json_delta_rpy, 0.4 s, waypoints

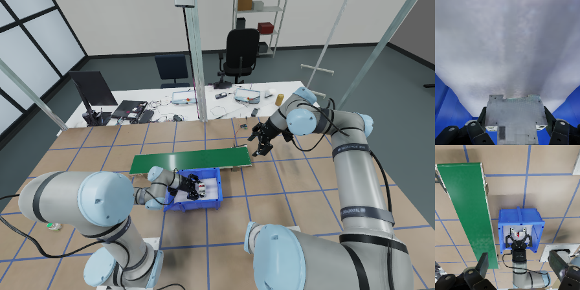R 391 -238 375, -2 50 -87, -100 -2 1, 88. L 345 15 61, 1 -69 -72, 100 0 1, 77. Camera -74 -61 971, 64 -3 -77, -7 -100 -2

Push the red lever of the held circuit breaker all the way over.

{"right": {"position": {"x": 0.3, "y": 0.2, "z": 0.1}, "rotation": {"roll": 0.5, "pitch": -0.1, "yaw": 0.0}}, "left": {"position": {"x": -1.3, "y": 0.1, "z": -2.0}, "rotation": {"roll": 0.1, "pitch": 0.1, "yaw": -0.1}, "grip": 0.41}}
